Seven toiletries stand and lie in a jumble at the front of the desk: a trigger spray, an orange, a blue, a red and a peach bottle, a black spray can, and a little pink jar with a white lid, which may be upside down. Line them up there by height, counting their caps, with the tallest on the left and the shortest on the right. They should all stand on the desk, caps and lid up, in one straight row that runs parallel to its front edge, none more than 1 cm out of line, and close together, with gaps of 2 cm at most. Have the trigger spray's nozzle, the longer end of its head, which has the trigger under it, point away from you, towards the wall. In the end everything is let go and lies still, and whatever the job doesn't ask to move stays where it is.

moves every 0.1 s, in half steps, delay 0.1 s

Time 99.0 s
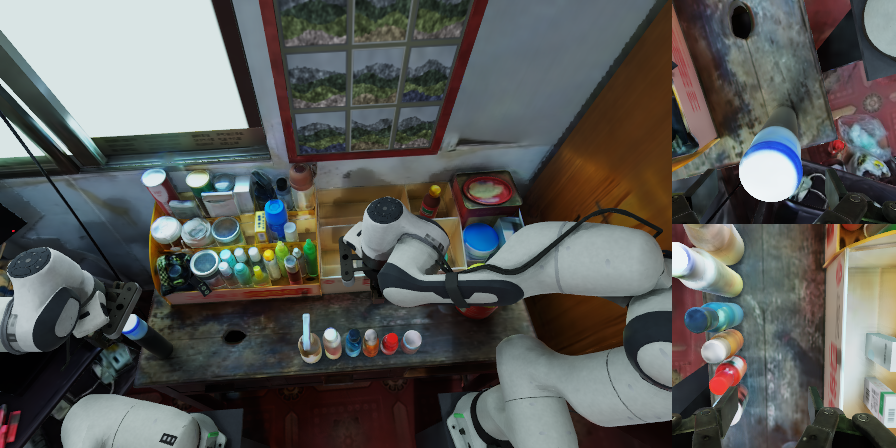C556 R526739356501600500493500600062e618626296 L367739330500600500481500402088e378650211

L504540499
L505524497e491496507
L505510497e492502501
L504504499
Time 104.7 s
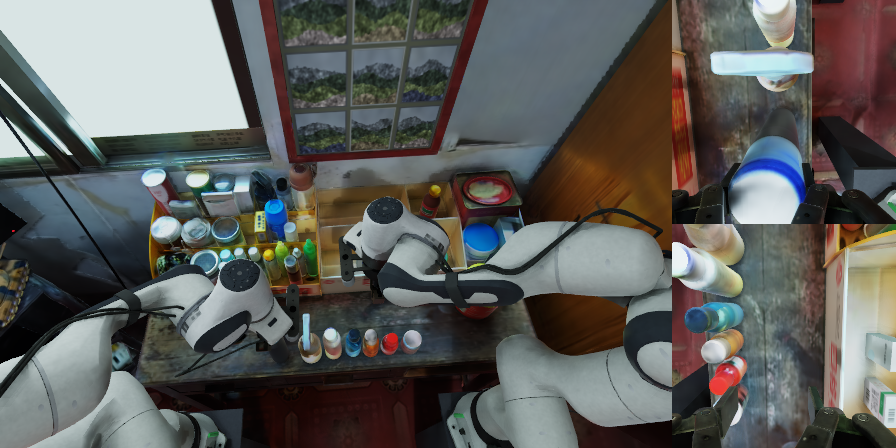C556 R526739356501600500493500600062e618626296 L457742326498600500506500400052e380629245

L540508506495498495490
L542510506497498495490
L542514506497498495490
L538510505495500495490
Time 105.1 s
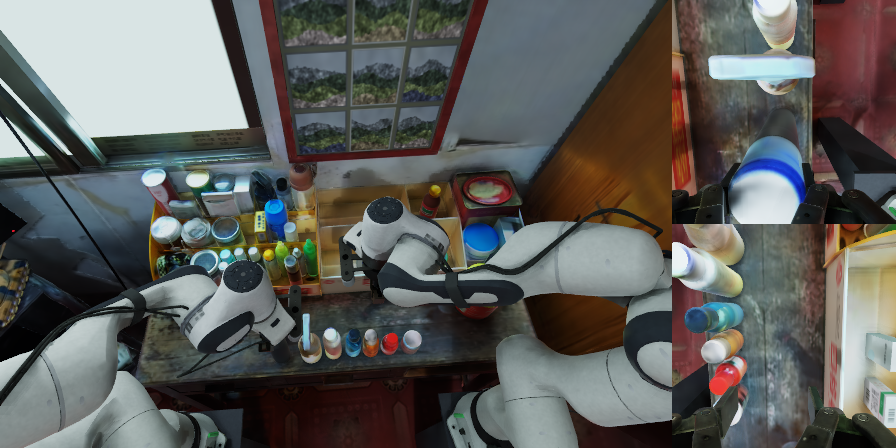C556 R526739356501600500493500600062e618626296 L459743326498600500506501400052e381628247

L534506505495500495490
L532502505495500495490
L532498505495500493490
L530498504495500495490
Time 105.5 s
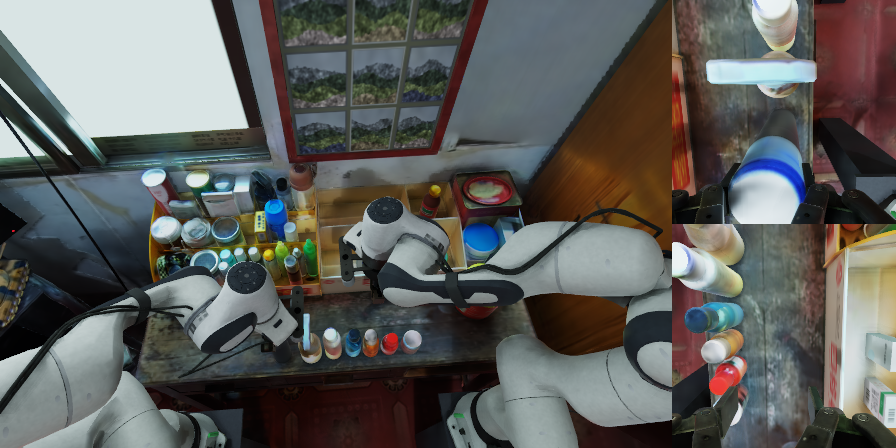C556 R526739356501600500493500600062e618626296 L459744326498600500506501400052e383627248

L530498504495500495490
L525498506
L519498507
L511500506
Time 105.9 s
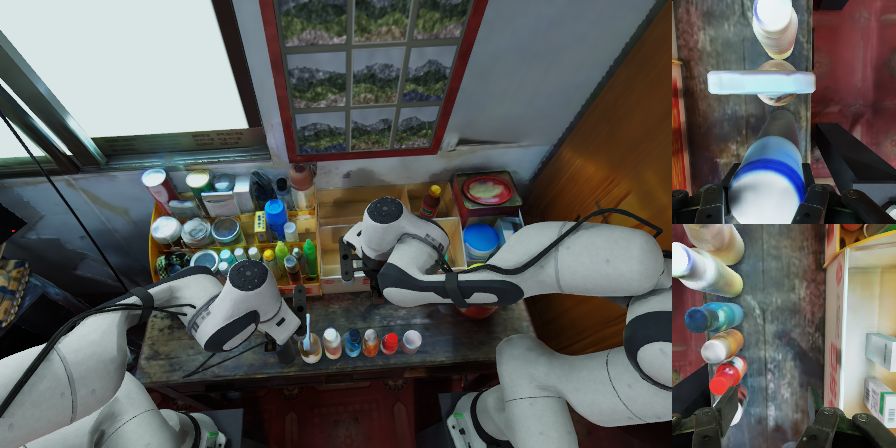C556 R526739356501600500493500600062e618626296 L463744326500600499507499400052e384627249

L504500503
hold
L496498497
L494498497
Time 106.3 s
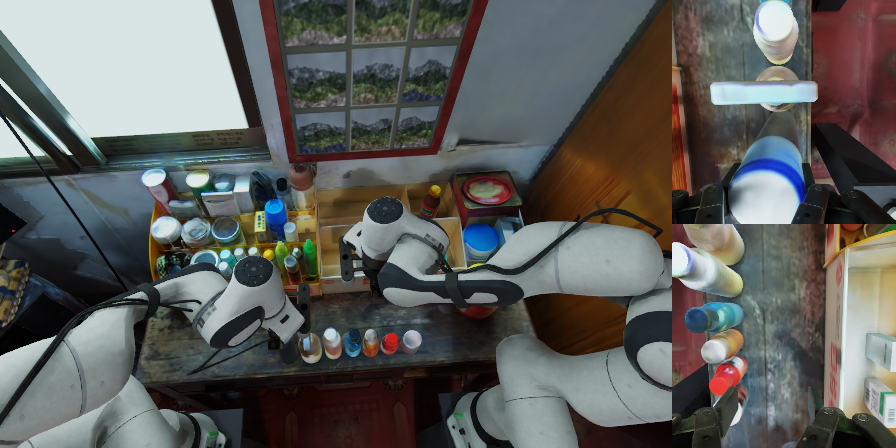C556 R526739356501600500493500600062e618626296 L464744327500600498506498400052e386626251

L494498497
L494498497
L494498497
L494498497
L494498497
L494498497
L494498497502498498529
L494498497502498498529
L496498497502498498529
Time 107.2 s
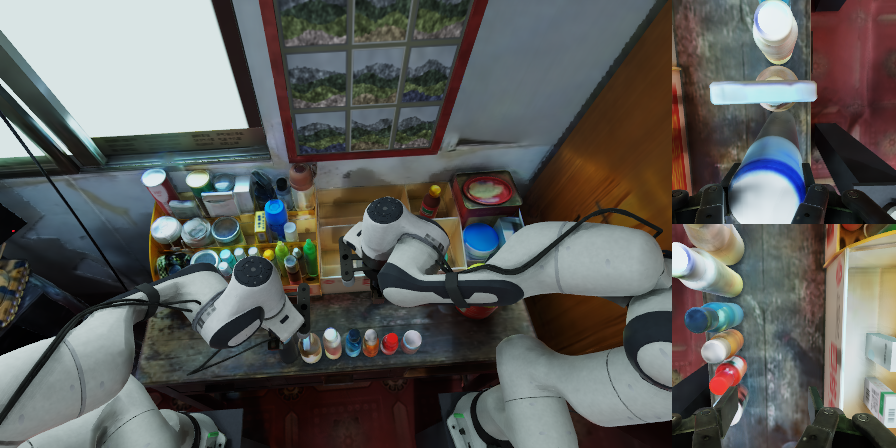C556 R526739356501600500493500600062e618626296 L464744327500600498506498400056e386626251

L496498499500500500520
L496488497500500500507
L496474497
L496450497
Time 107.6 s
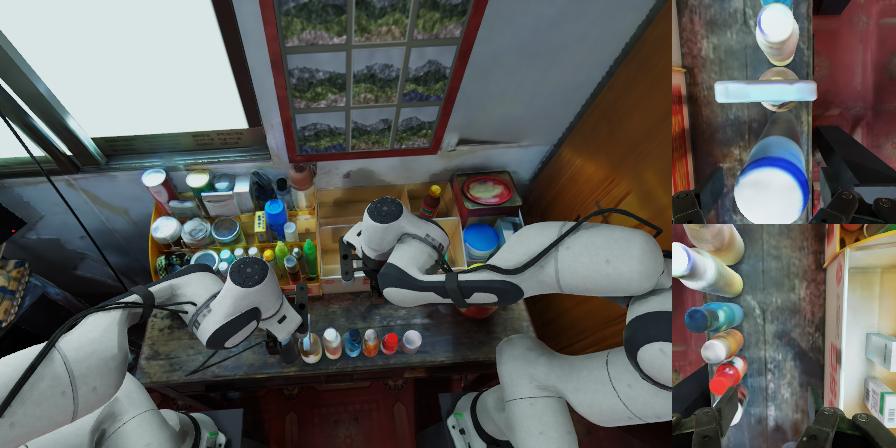C556 R526739356501600500493500600062e618626296 L463743327501600499507499400080e384627249

L498428500
L472418512
L446418523
L421436531500500502507
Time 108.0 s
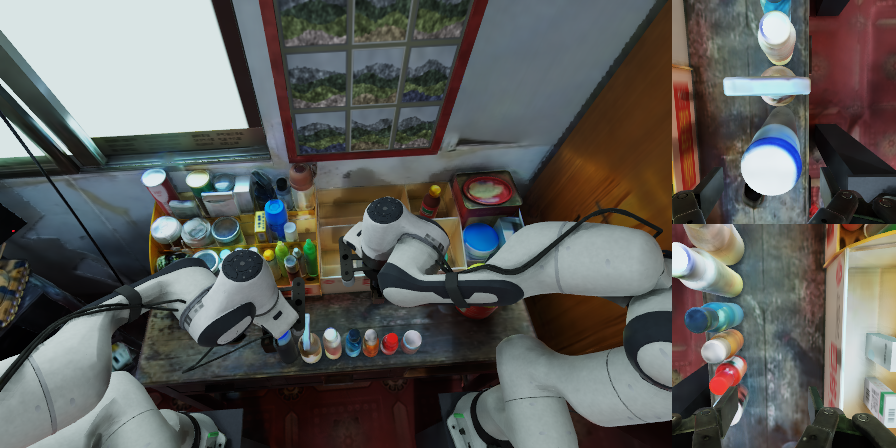C556 R526739356501600500493500600062e618626296 L461734326501600499507499400080e380629244

L406454537500500502507
L404468539501500504507
L402480537501502506500
L402486537501502506500
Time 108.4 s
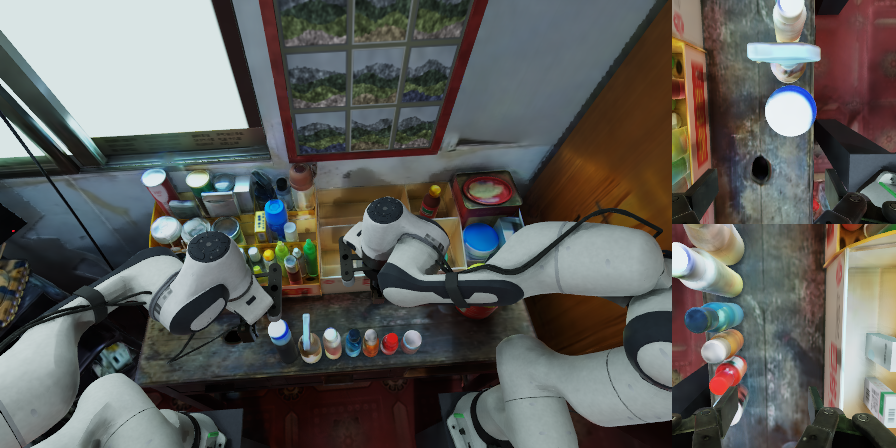C556 R526739356501600500493500600062e618626296 L448726331503600498507498400088e375634237

L404492535501502506500
L400494534503502507500
L398494534503502507500
L411496528503502507500
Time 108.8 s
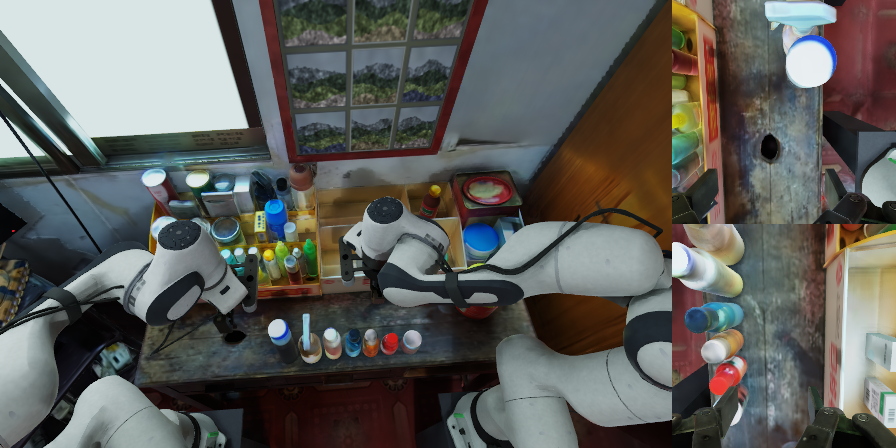C556 R526739356501600500493500600062e618626296 L435724336503600499507499400088e373636232

L415494528
L419496527501500506500
L428496524501500506500
L434496523501500506500
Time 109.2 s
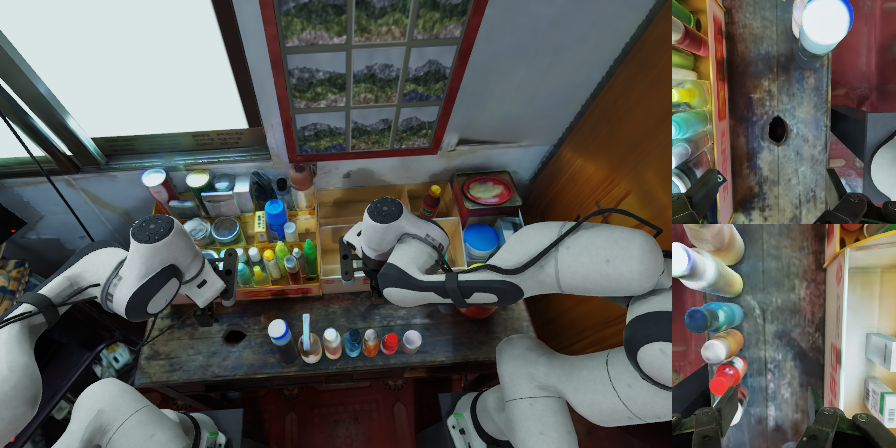C556 R526739356501600500493500600062e618626296 L425723338503600500507499400088e373638229

L440496522501502506500
L447496521501502508500
L451496519499502508500
L461496517499500508500
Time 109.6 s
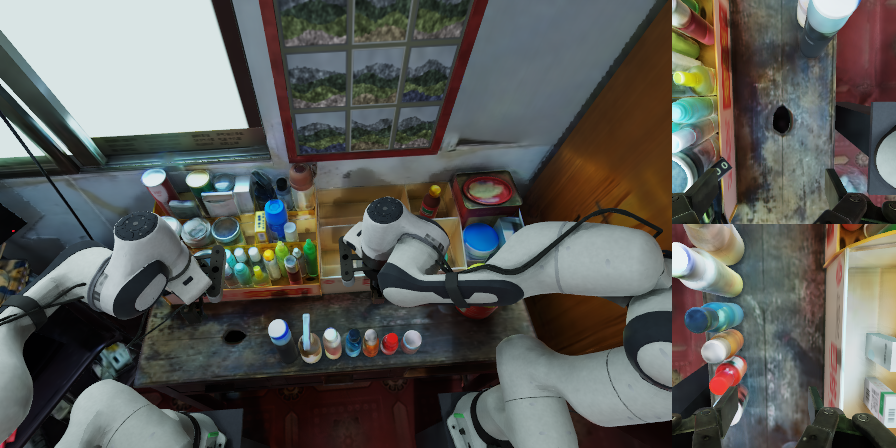C556 R526739356501600500493500600062e618626296 L419723340504600500507500400088e373639228

L464494515499500508500
L463492517499500508500
L459492518499502508500
L459492518499502508500
